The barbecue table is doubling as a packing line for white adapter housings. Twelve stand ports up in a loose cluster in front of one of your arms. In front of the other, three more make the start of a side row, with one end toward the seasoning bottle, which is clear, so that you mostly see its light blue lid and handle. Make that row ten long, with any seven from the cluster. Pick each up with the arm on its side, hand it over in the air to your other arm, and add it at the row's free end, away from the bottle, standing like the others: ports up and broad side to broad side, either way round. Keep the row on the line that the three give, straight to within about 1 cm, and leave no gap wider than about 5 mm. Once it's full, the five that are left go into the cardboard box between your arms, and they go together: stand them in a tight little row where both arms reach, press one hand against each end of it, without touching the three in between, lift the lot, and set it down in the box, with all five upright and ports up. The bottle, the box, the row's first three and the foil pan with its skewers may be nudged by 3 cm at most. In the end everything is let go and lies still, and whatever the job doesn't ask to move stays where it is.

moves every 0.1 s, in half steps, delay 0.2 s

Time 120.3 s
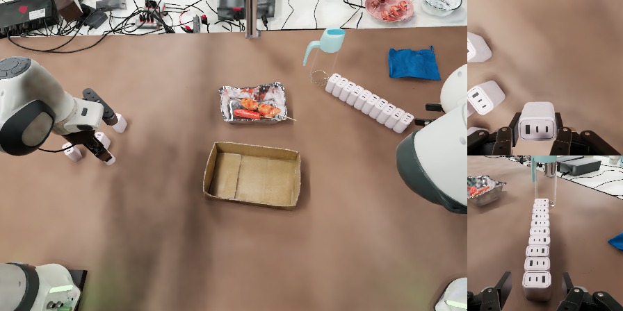C562 R627669372441560553567501574064e573573290 L396673345500600503568502427044e372523265

R529478475478502474500 L610512503493574501490
R528494481483502480500 L612518504491574502490
R527506485488502486500 L612522507491574502490
R523510490492502491500 L610526508493574504490
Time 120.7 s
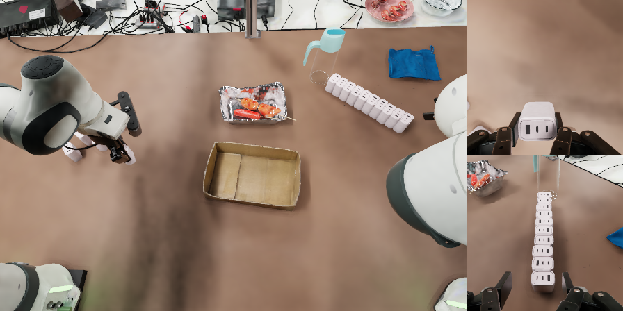C562 R627661369448572546567501574064e566571280 L413672344500600504538503407044e376524268

R519510492493502492500 L607530511493572504490
R518508493495500494500 L596532510493564504490
R515508493495500494500 L586534511493556504490
R513506497 L570534511493538504490
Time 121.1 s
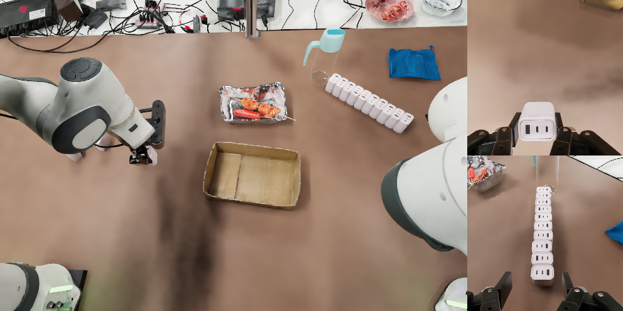C562 R628661368451575545568501574064e565573279 L427674344500600503507503400044e380526273

R507502502 L559534510493524504490
R503500503 L538526510494514502490
R498498504 L521516509494508502490
R497496505 L508508509494506502490
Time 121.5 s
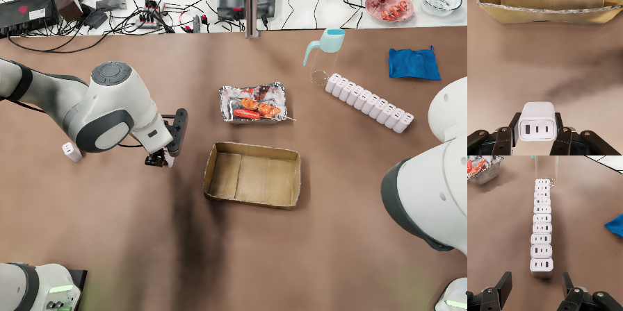C562 R631662367453577543568500573064e565573279 L439678344500600503487503401044e385529280

R497496505 L502504509496504501490
R497498503 L501502507496504501490
L500502506496504501490
L500502506496504501490
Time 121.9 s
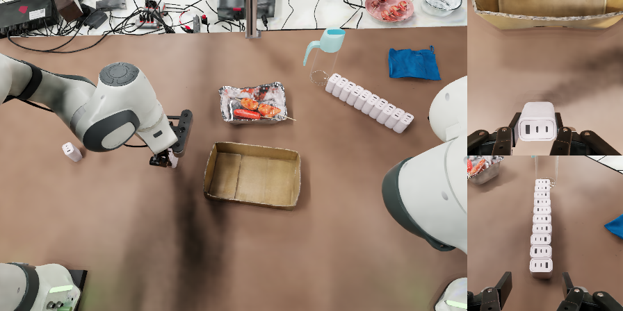C562 R630662367453577543568500574064e565573279 L442680344500600502485502401044e387530283

L498502504
hold
hold
hold
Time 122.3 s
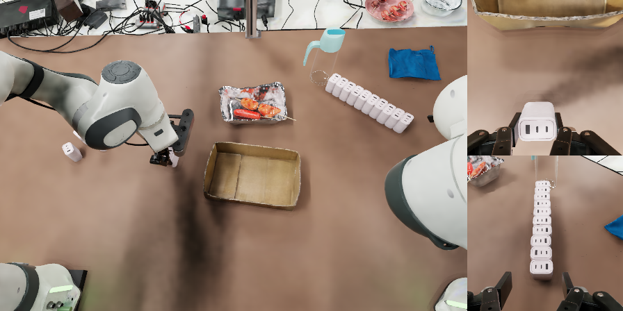C562 R630661367453577543568501573064e565572279 L442680345500600501483501401044e387531283

hold
L502498496
hold
hold
